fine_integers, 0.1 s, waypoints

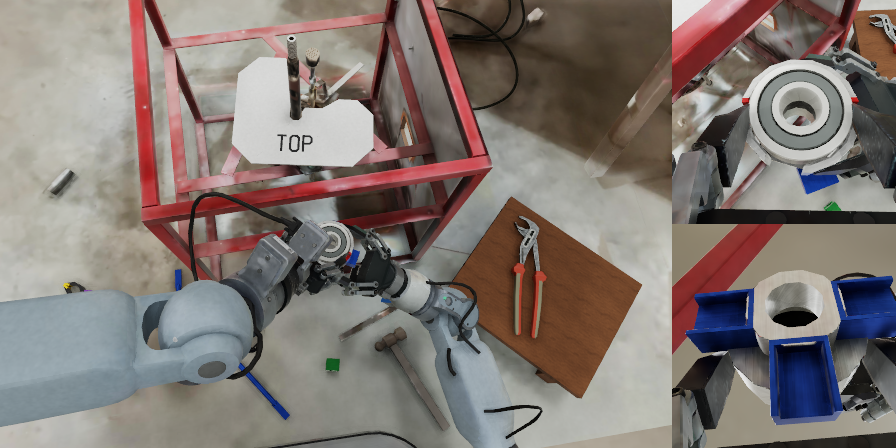R 379 -82 579, 38 73 57, -89 46 1, 76. L 377 -78 596, 47 -52 -71, -74 -67 0, 62. Camera 170 -26 1297, 32 -9 -94, -14 -99 5
37949,-8222,57882,-5189,8720,10054,7603,37741,-7795,59563,24284,-10697,9890,6244

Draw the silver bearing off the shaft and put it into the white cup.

37973,-8257,57934,-5181,8676,10068,3419,37715,-7717,59547,24245,-10717,9821,7169
